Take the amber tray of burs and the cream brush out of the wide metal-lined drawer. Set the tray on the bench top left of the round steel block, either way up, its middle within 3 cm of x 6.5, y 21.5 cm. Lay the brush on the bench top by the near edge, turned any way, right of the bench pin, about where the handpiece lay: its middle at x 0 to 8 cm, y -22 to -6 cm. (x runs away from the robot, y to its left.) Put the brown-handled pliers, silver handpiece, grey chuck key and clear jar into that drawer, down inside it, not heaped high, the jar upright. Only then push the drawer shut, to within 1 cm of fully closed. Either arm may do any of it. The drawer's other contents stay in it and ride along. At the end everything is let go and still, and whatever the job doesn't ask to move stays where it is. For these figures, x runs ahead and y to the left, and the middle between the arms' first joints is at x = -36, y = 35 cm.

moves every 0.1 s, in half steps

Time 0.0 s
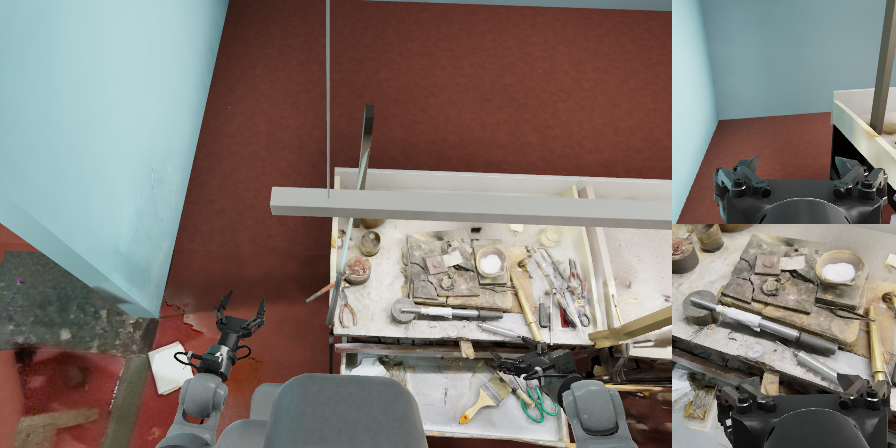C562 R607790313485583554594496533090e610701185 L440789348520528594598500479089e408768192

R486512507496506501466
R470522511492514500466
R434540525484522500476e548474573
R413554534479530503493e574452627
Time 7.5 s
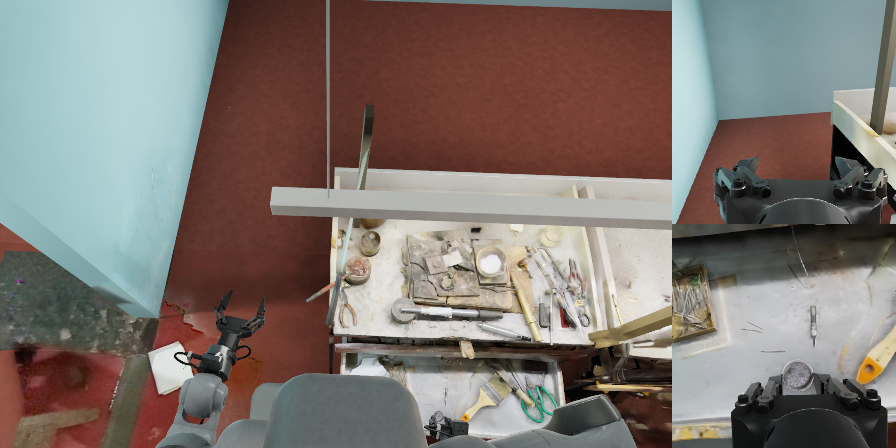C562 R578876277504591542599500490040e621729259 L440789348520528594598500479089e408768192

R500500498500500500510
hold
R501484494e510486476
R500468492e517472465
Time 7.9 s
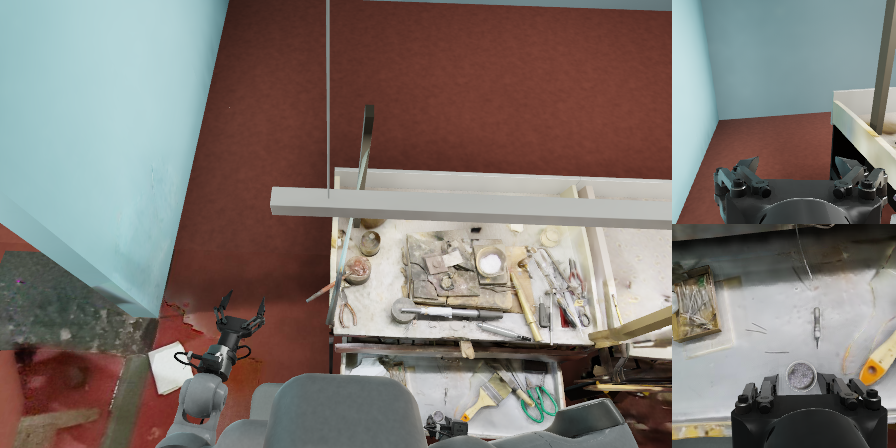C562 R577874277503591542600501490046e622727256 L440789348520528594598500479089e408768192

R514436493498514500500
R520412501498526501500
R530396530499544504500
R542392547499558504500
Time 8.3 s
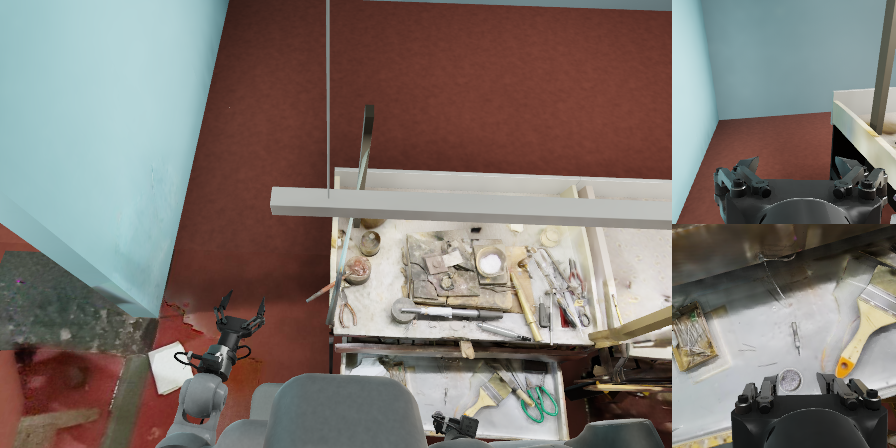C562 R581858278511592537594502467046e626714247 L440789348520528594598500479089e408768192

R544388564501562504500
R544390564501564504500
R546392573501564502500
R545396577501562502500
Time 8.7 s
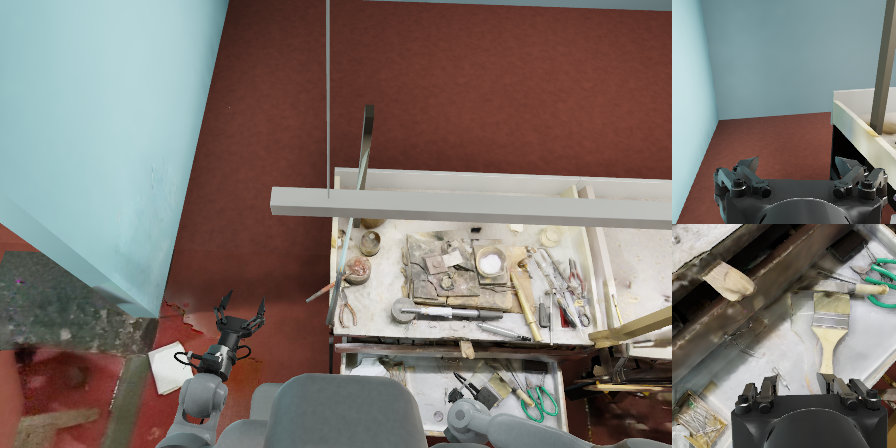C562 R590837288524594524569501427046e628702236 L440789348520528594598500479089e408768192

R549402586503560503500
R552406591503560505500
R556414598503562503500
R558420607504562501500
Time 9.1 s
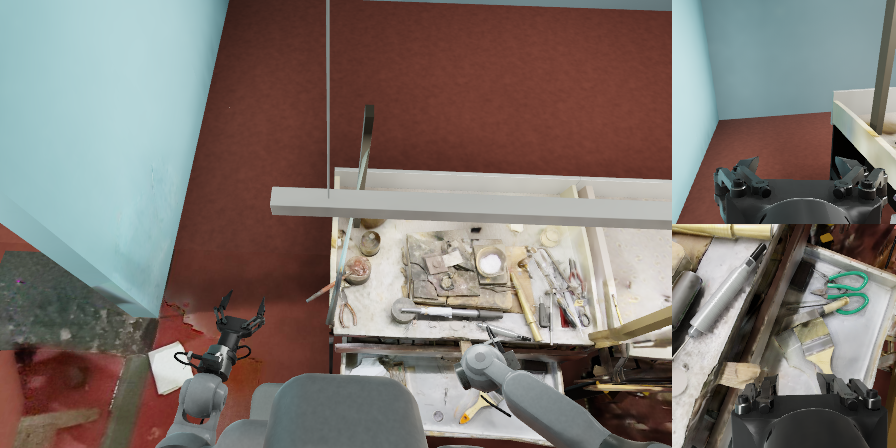C562 R601820302529595510529501404046e628702235 L440789348520528594598500479089e408768192

R549434613503560505500
R549442619503560505500
R545456610501554502500
R537466602501548502500
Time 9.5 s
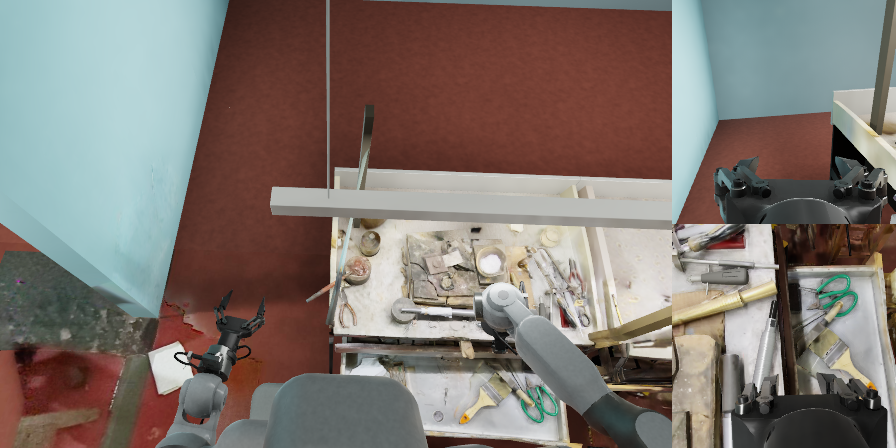C562 R611810322528596496487500401046e627707248 L440789348520528594598500479089e408768192

R523480574501534502500
R516486553501522502500
R505494522500510502500
R502496511
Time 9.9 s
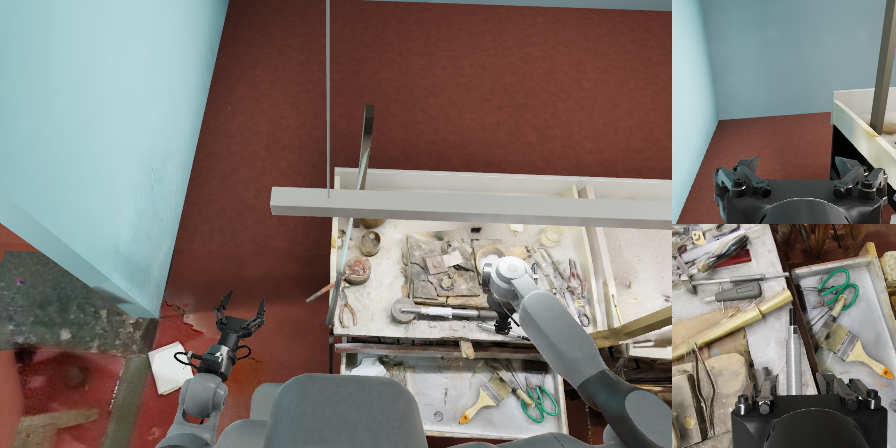C562 R614808330526596493474500404046e626708256 L440789348520528594598500479089e408768192

hold
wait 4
R504520501500502500495
R506540501500502500495
R512560495
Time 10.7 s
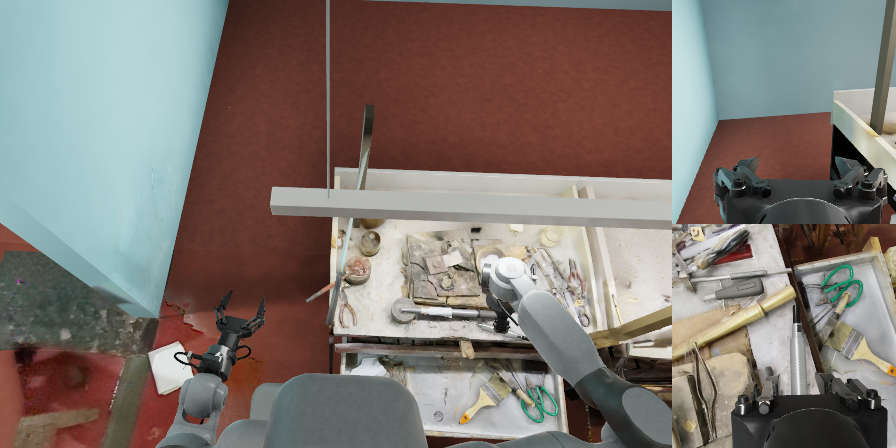C562 R614812332526596494473502404042e625709257 L440789348520528594598500479089e408768192

R517572490496502499500
R515560489
R509546490
R503524495
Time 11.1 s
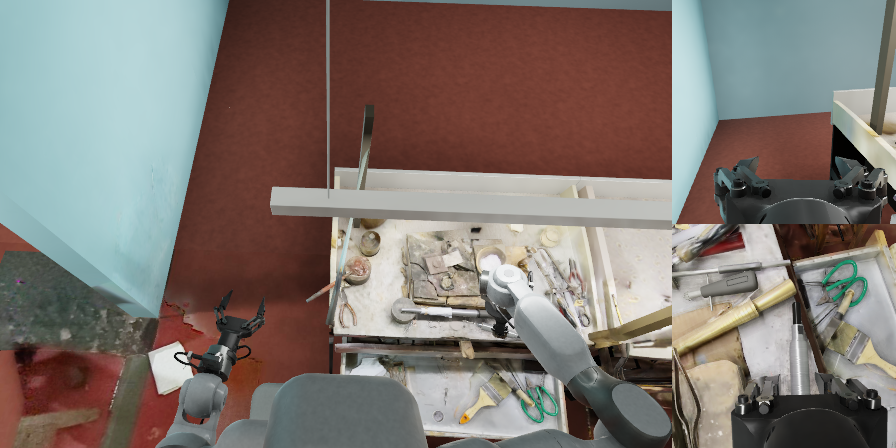C562 R617822331527596492472500404042e624713259 L440789348520528594598500479089e408768192

R499510496
hold
hold
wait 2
R500502500502500500460
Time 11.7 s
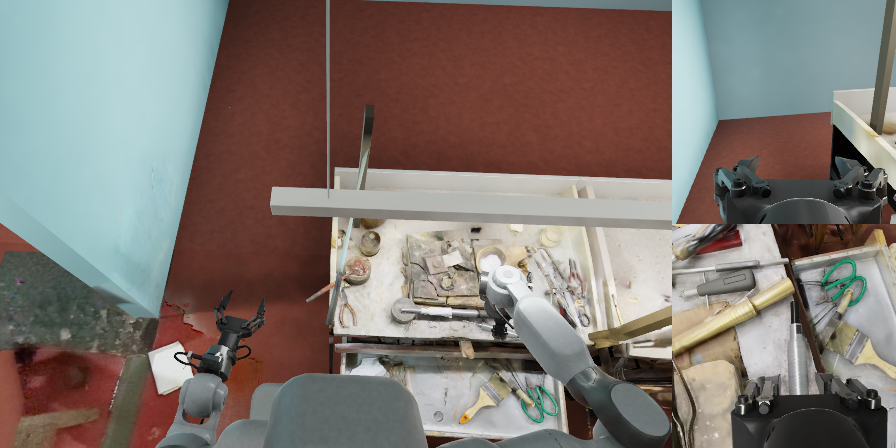C562 R617823330526596492472500404042e624714259 L440789348520528594598500479089e408768192

R500502500502500500460
R501500496500500500471
R503500497498500500478
R503500497498500500478
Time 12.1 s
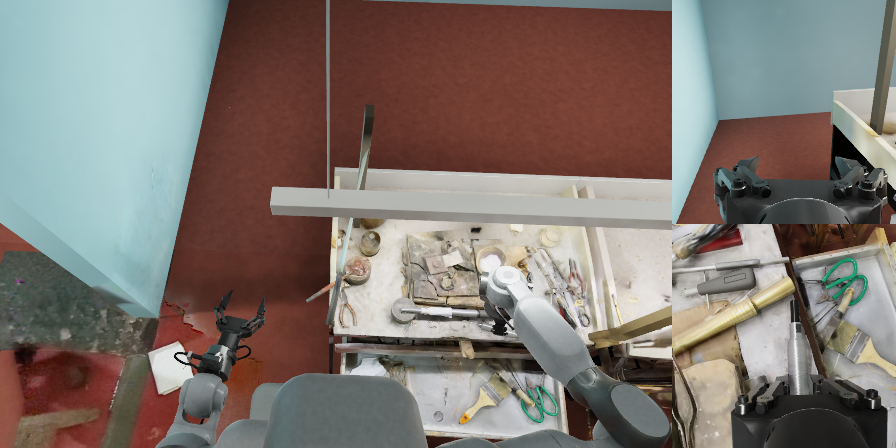C562 R617823330526596493472500404022e624714258 L440789348520528594598500479089e408768192

R502500499500500500478
R501478496
R500458492
R501446496
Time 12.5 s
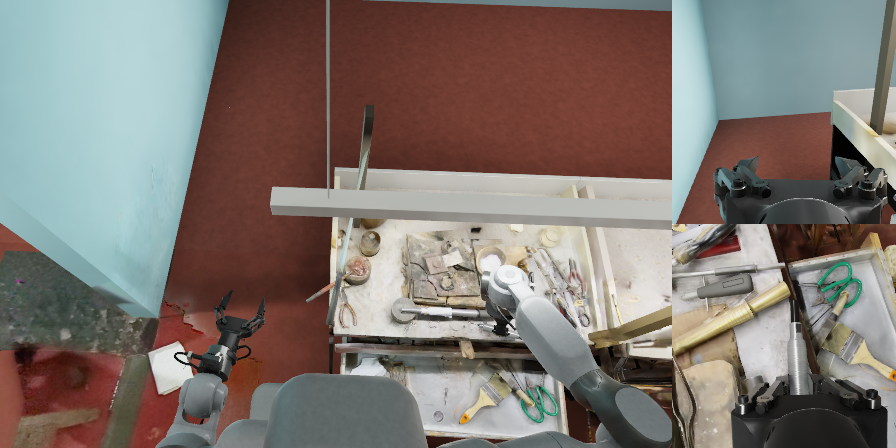C562 R616819329526596492472499404022e625713257 L440789348520528594598500479089e408768192

R500448498
R502468500
R503486503
R502496500
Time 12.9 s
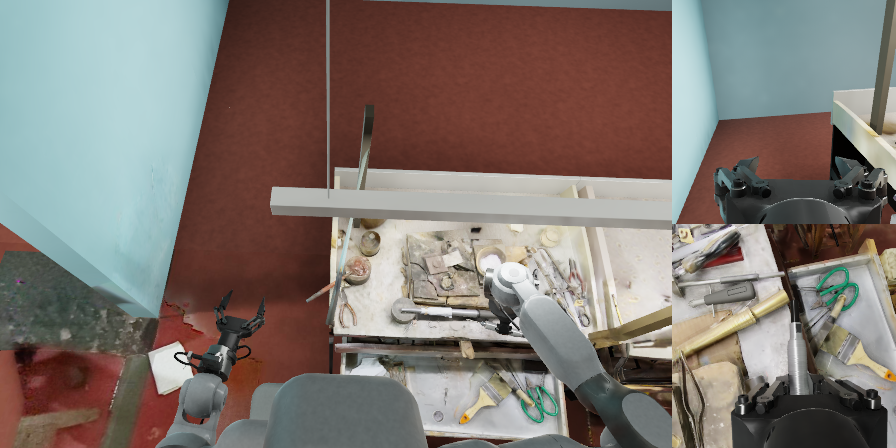C562 R616814329526596492472500404022e626711255 L440789348520528594598500479089e408768192

R502496500
R502496500
R502496500
R502496500
R502496500
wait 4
R491502487500494500490
R480506472500488500490
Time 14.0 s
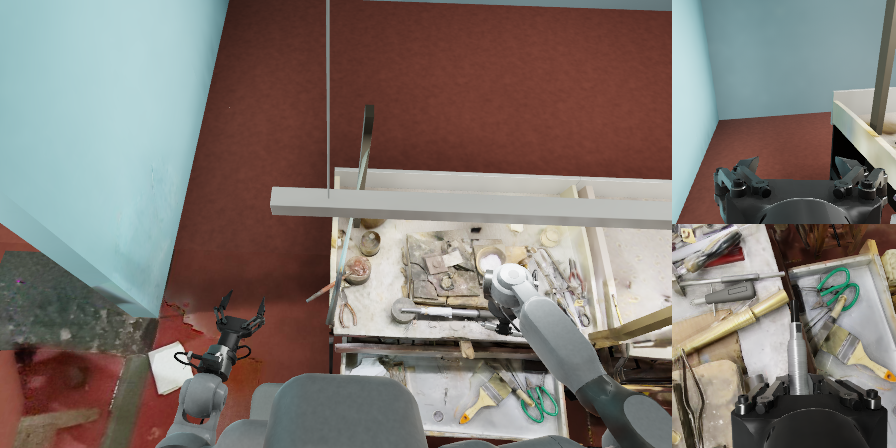C562 R615813328526596494474501403022e626710253 L440789348520528594598500479089e408768192

R461518447499478498490
R448526426499472498490
R429538411498464500490
R426544406499460498490
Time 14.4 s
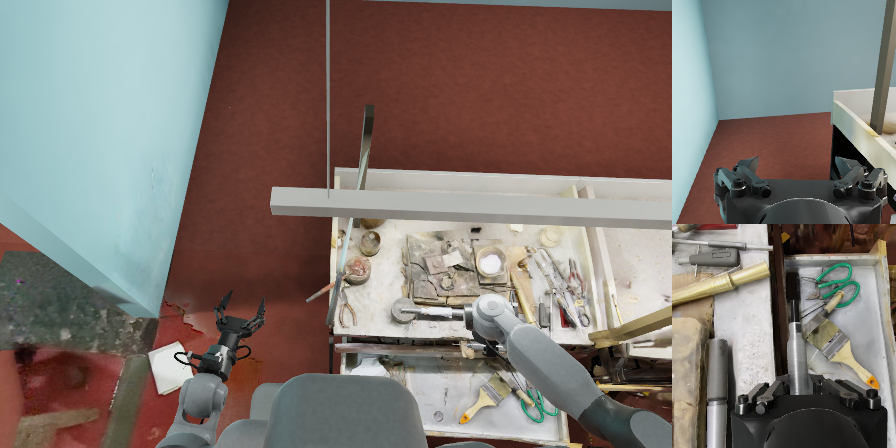C562 R604818316529596502496503400022e627708247 L440789348520528594598500479089e408768192

R420558406496458499490
R419568412496458499490
R418580424494460499490
R413592435494458501490
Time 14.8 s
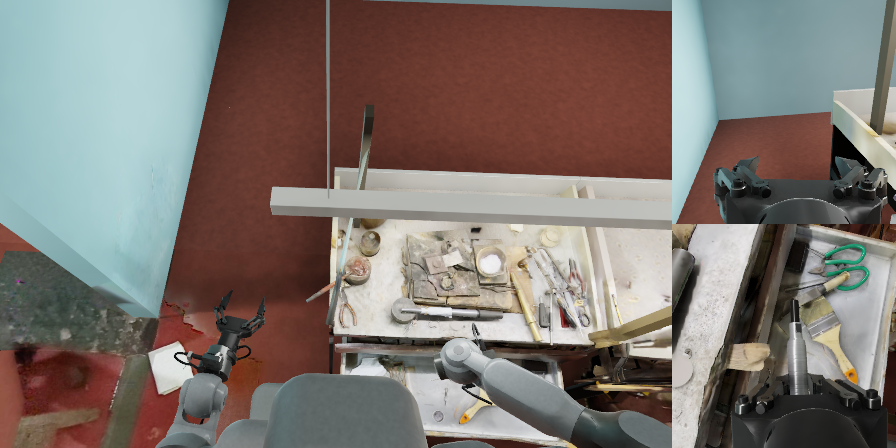C562 R591829303530595509522502402022e627710247 L440789348520528594598500479089e408768192

R412598446496458501490
R415602444496460501490
R421606446496458501490e474586539
R426608447494458499490e468594531
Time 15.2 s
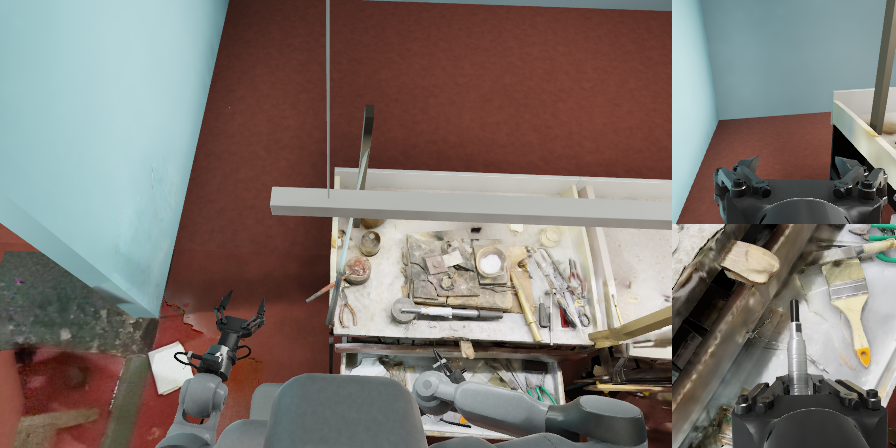C562 R574851295527594520553502415022e623724257 L440789348520528594598500479089e408768192

R440608450494468499490
R450606459496476499490
R474586473498488500490
R486570482e478552488
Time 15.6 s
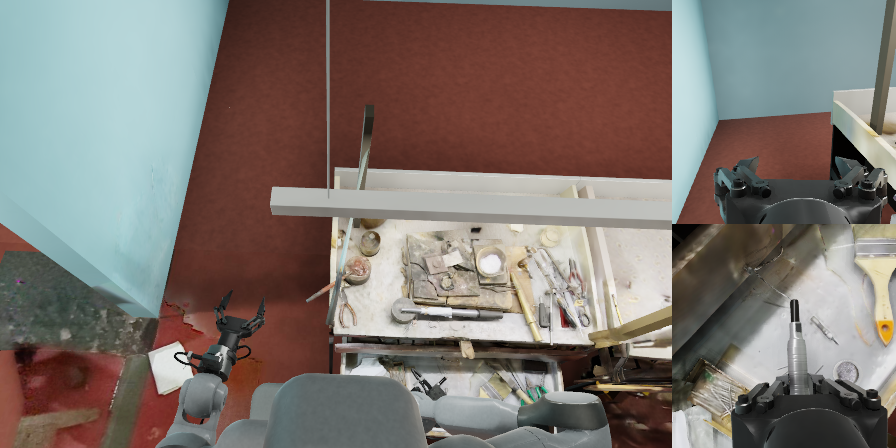C562 R567869290525594522564501423022e617738261 L440789348520528594598500479089e408768192

R496550493e487540478
R497540489
R496522491
R496510493
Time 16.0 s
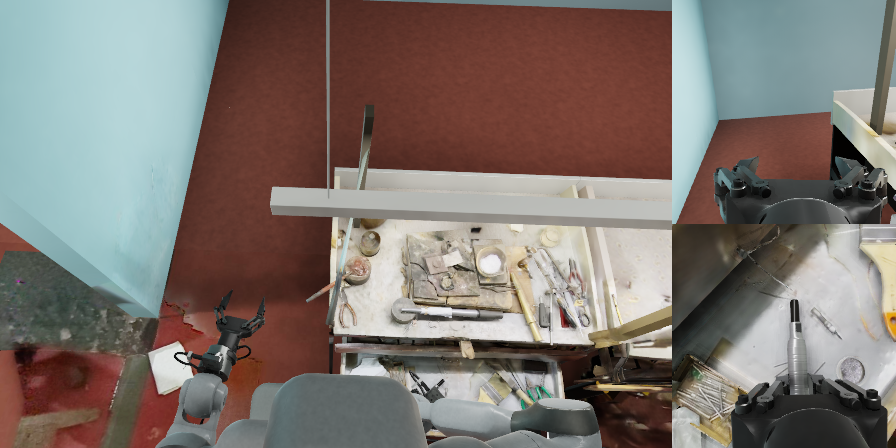C562 R567875289525594522564501423022e615743258 L440789348520528594598500479089e408768192

R495504497
R497504497
R497504495
R497504495
R497504495
R497502495
R497502495
R497502497
R497502497
R497502497
R499502498
R499502498
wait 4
R499500498500500500514
R499500498500500500514
R500498500500500500512
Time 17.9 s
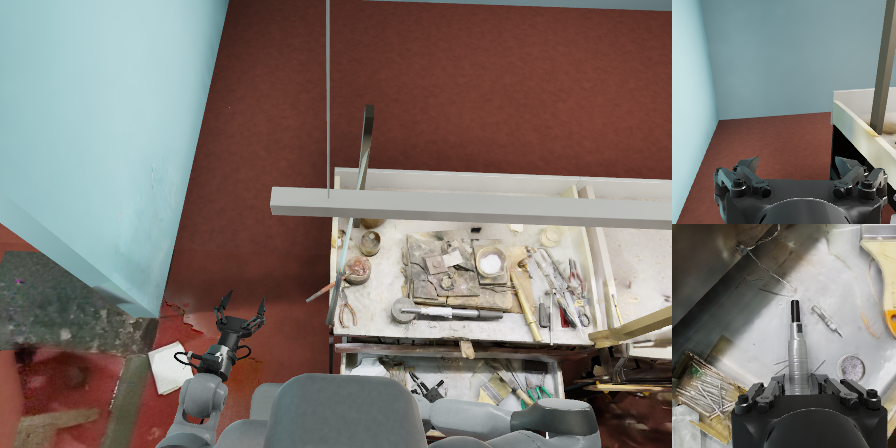C562 R567875289525594522564501423033e615743258 L440789348520528594598500479089e408768192

Re501508480
R497484497e507502473
R499472487
R514448485
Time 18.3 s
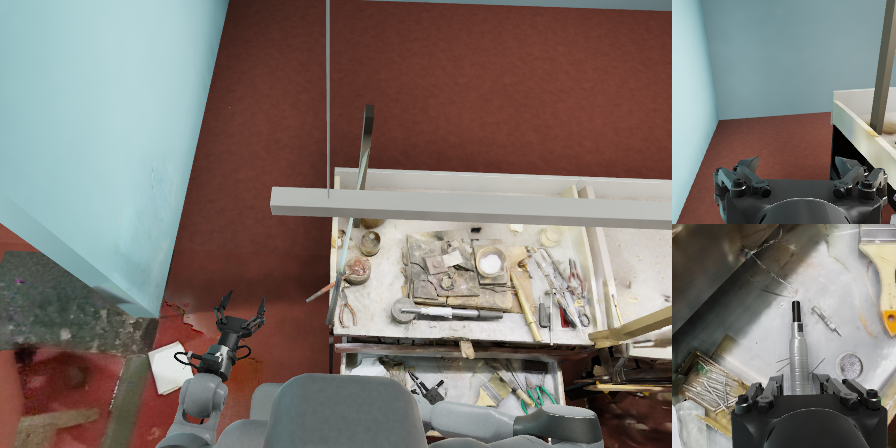C562 R566871288524595521564501424035e616741254 L440789348520528594598500479089e408768192

R532428485498502500500
R574436485498502501500
R605454484498504501500e545394441
R637472480498506500500e537394441
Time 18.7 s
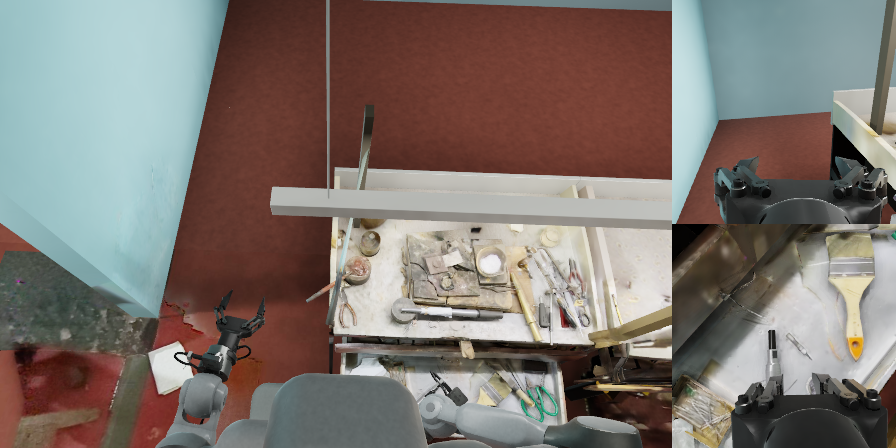C562 R579861286521596520564502423035e624726247 L440789348520528594598500479089e408768192

R636486475498506500500
R629494476497506497500
R611498482
R581498487
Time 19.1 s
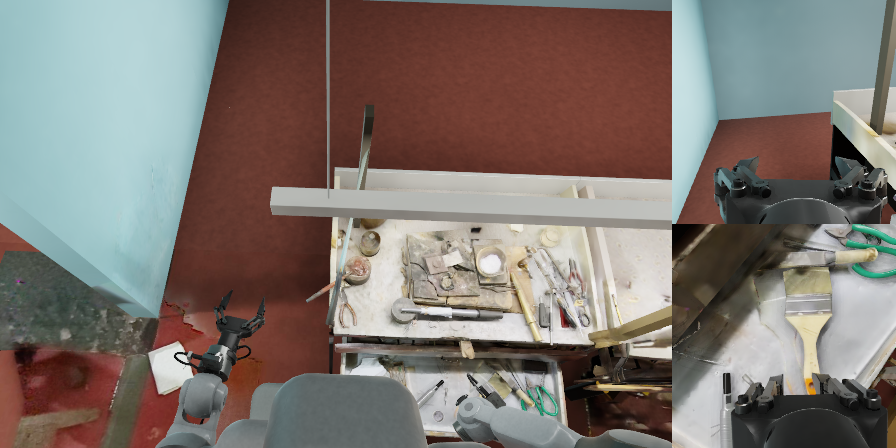C562 R600860282521596518562502421035e627712241 L440789348520528594598500479089e408768192

R556498489499502498500
R527500492
R515498496
R505500497
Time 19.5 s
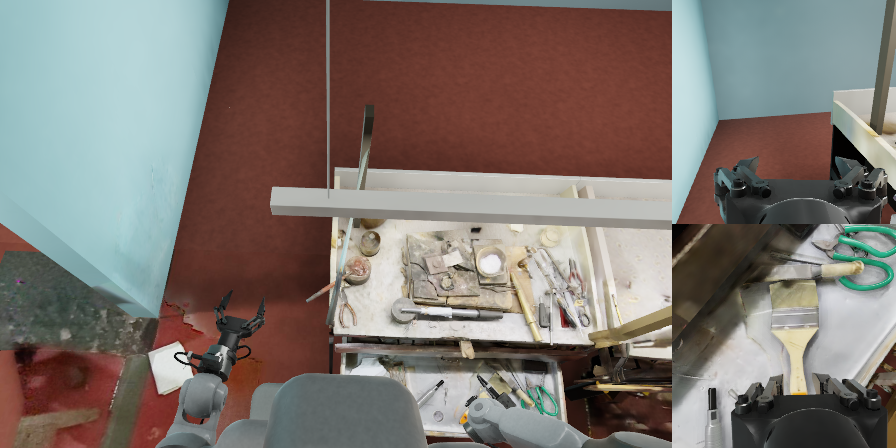C562 R605860281521596517561501421035e627710240 L440789348520528594598500479089e408768192

R503500497
R503500497
R503500497
R503500497
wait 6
R505518503500500500507
R510538509500498500507
R511558513498498500505
R511570515
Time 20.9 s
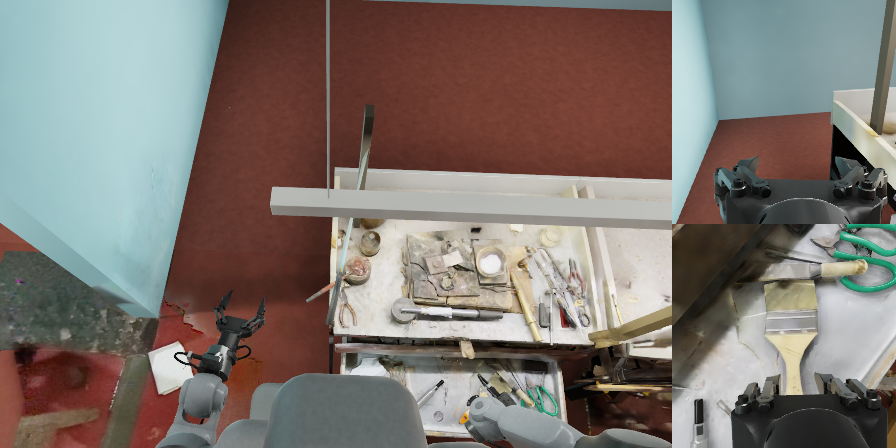C562 R608868283522596517562500421041e627715242 L440789348520528594598500479089e408768192

R505560514
R501544506
R497522503
R496508501
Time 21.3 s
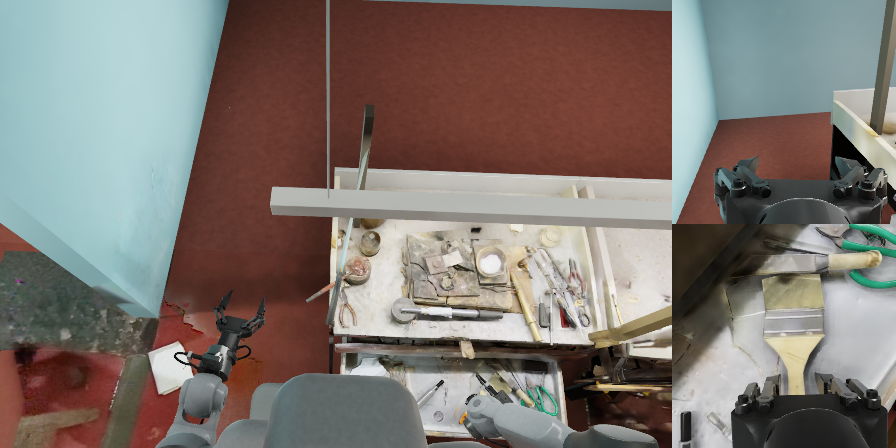C562 R610875284522596517562500421041e625721244 L440789348520528594598500479089e408768192

R496504501
R496504501
R496504501
R496504501
R496504501
R496504501
R496504501
R496504501
R496504501
R496504501
R496504501
R496504501501498502460
R496504501501498502460
